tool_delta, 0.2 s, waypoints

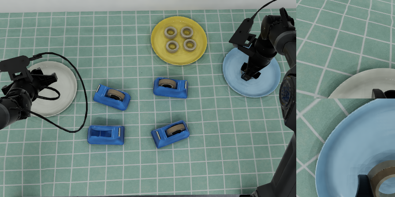R 334 817 409, 0 100 0, 58 0 81, 51. L -310 797 379, -15 65 75, 96 -8 26, 25. Camera 858, 3 93 36, 100 -3 0

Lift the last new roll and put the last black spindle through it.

R500502495500500500493 L500501499500500500496
